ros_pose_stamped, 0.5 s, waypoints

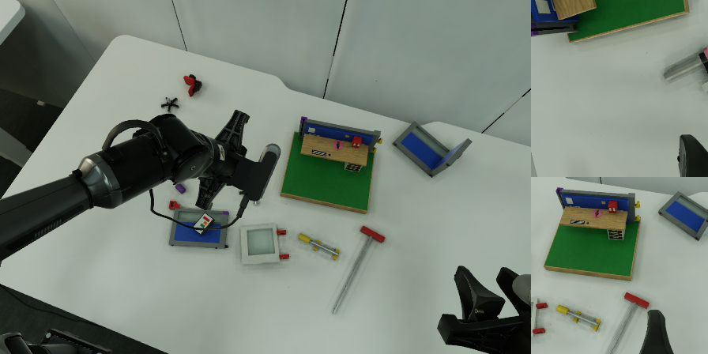R 287 -226 327, 73 24 -65, 28 -96 -4, 44. L 400 131 182, 40 -12 -91, -90 13 -41, 17. Camera 164 -1 733, 38 13 -92, 31 -95 0
right_pose: {position: {x: 0.2867, y: -0.2260, z: 0.3268}, orientation: {x: -0.900, y: -0.118, z: -0.413, w: 0.077}}
right_gripper: {position: 0.0443}
left_pose: {position: {x: 0.3996, y: 0.1310, z: 0.1817}, orientation: {x: -0.636, y: 0.742, z: -0.181, w: 0.115}}
left_gripper: {position: 0.0170}

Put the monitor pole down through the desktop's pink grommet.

right_pose: {position: {x: 0.2850, y: -0.2275, z: 0.3324}, orientation: {x: -0.900, y: -0.116, z: -0.414, w: 0.077}}
left_pose: {position: {x: 0.4155, y: 0.1207, z: 0.1322}, orientation: {x: -0.468, y: 0.865, z: -0.094, w: 0.151}}
left_gripper: {position: 0.0162}
